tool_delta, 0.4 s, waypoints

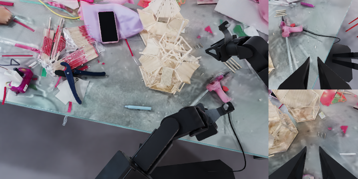R 356 615 490, -45 73 51, 75 0 66, 34. L 288 615 173, 64 75 19, 33 -4 -94, 21. Camera 699, 5 90 43, 100 -5 0

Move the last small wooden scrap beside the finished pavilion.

R437458416532500464501 L455450423507499499501
